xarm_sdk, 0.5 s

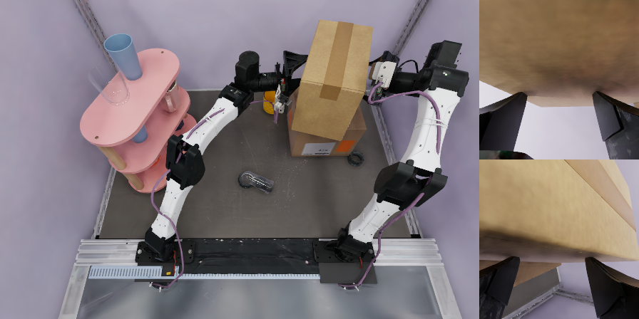R 427 -335 372, 57 73 -36, 70 -21 69, 85. L 484 -162 359, 5 -100 1, 0 -1 -100, 85. Camera -163 15 951, 49 3 -87, 0 -100 -3
right.set_servo_cartesian([426.6, -335.0, 372.2, 117.6, -39.0, 123.8])
right.set_gripper_position(850)
left.set_servo_cartesian([483.8, -162.5, 358.9, -89.2, 0.2, -177.3])
left.set_gripper_position(850)

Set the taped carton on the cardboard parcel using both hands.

right.set_servo_cartesian([426.1, -326.4, 355.3, 113.3, -40.3, 129.9])
left.set_servo_cartesian([463.9, -185.7, 326.2, -90.7, -1.4, -181.3])
